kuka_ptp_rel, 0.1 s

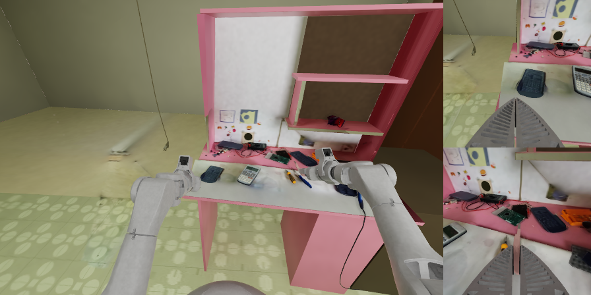R joints -55 -21 8 -92 7 -53 21, 583 -376 66, 81 8 -58, 10 -100 0, 12. L joints 66 -1 9 -119 -5 69 8, 508 142 78, 80 -7 -59, -8 -100 0, 0. Base. Camera -117 26 607, 86 -1 -50, -1 -100 0

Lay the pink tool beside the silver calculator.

R: PTP_REL {A1 -0.13, A2 3.01, A3 -0.77, A4 -1.98, A5 -0.63, A6 -1.68, A7 -3.18}
R: GRIP(8.1)
